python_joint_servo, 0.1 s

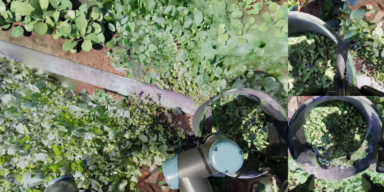R joints 45 -126 110 -96 -70 -41, 378 -368 527, 49 -1 -87, 1 100 -1, 88. L joints 25 -74 77 -101 -92 -67, 382 -226 408, 3 -14 -99, -3 99 -14, 13. Camera 461 -5 1225, 9 3 -100, 3 -100 -3
right.servo_j([0.782, -2.204, 1.919, -1.672, -1.222, -0.711])
right.gripper.move(0.088)
left.servo_j([0.436, -1.296, 1.350, -1.766, -1.603, -1.175])
left.gripper.move(0.013)

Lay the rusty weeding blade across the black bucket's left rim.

left.servo_j([0.435, -1.294, 1.349, -1.764, -1.602, -1.175])
left.gripper.move(0.003)
